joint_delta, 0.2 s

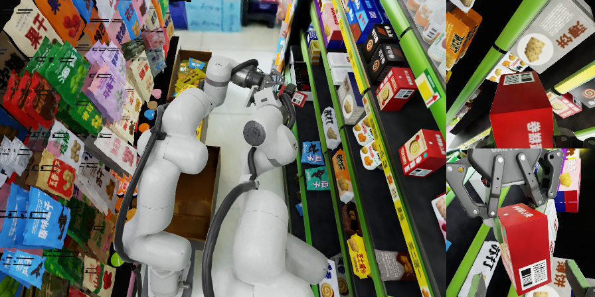R joints -29 -49 29 -150 -24 161 -37, 503 -236 -127, 77 -45 -45, 39 -22 89, 88. L joints -13 36 -6 -72 -83 81 -26, 561 -241 -157, -48 -88 0, 63 -34 70, 50. Camera -170 -12 615, 52 1 -85, 4 -100 1

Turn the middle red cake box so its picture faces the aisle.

R500500500500502500498500 L498503502509503499237460
